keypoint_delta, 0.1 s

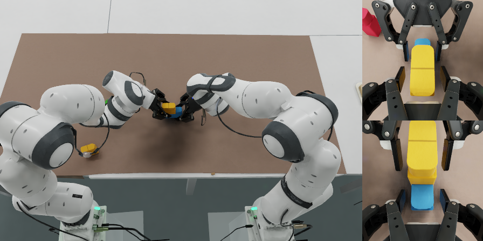R 3 1163 611, -64 77 -3, -4 0 100, 61. L -38 1128 609, 64 77 2, 5 -1 -100, 61. Camera 1181, 2 90 44, 100 -2 0

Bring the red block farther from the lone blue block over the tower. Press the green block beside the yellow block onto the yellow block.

R522464501500501500499500500 L472464499501500495501500504
